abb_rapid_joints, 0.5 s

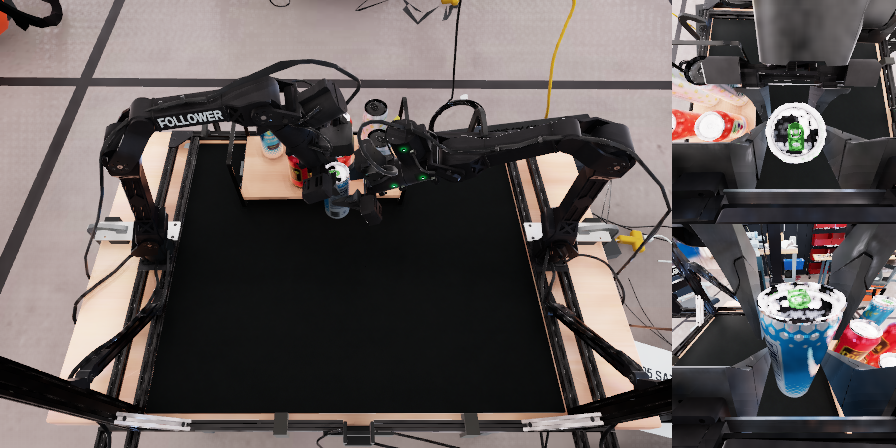R joints -8 95 64 5 -7 -3, 47 38 207, 0 90 -43, 100 0 0, 53. L joints 9 100 102 -63 5 8, 46 38 245, -2 -50 -87, -100 1 1, 53. Camera -482 38 963, 51 0 -86, 0 -100 0
T_ROB_R: MoveAbsJ [-7.5,94.9,64.0,4.7,-7.1,-3.3], vmax, fine, tool0;
T_ROB_R: g_MoveTo 53.3;
T_ROB_L: MoveAbsJ [8.5,99.9,102.3,-63.4,5.2,7.6], vmax, fine, tool0;
T_ROB_L: g_MoveTo 53.4;

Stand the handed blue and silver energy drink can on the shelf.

T_ROB_R: MoveAbsJ [-7.5,94.8,63.4,5.6,-7.2,-3.3], vmax, fine, tool0;
T_ROB_R: g_MoveTo 79.8;
T_ROB_L: MoveAbsJ [8.5,99.8,102.2,-63.2,5.2,7.6], vmax, fine, tool0;
T_ROB_L: g_MoveTo 37.7;
